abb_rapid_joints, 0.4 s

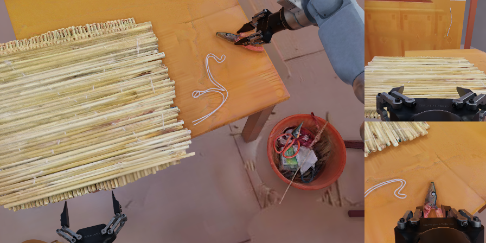R joints 9 64 -38 13 27 -1 -64, 722 -295 466, 34 53 -78, 85 -53 1, 36. L joints 96 -79 -34 -127 -10 13 4, 420 216 569, 95 -13 -27, -14 -99 0, 104. Camera 196 77 1530, 31 -12 -94, -36 -93 0
T_ROB_R: MoveAbsJ [9.4,63.7,-38.5,13.3,27.0,-0.9,-63.7], vmax, fine, tool0;
T_ROB_R: g_MoveTo 35.7;
T_ROB_L: MoveAbsJ [95.9,-79.1,-33.9,-127.1,-10.2,13.1,4.1], vmax, fine, tool0;
T_ROB_L: g_MoveTo 103.6;

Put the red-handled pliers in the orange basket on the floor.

T_ROB_R: MoveAbsJ [8.7,53.7,-38.1,32.3,28.3,-10.9,-61.7], vmax, fine, tool0;
T_ROB_R: g_MoveTo 0.0;
